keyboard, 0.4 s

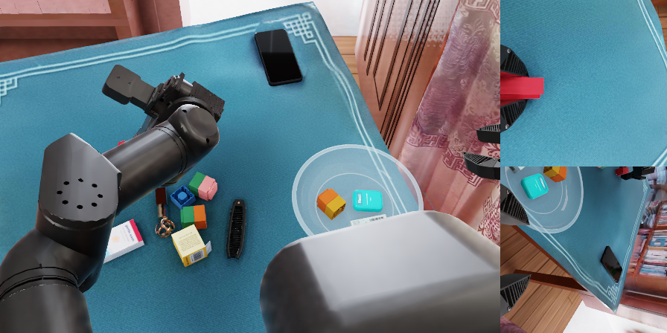R 381 741 505, -68 51 52, 61 0 79, 54. L -223 844 566, -56 82 14, 27 2 96, 23. Camera 870, 0 85 53, 100 0 0

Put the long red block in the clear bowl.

L> d21 r46 s3 e4 x11
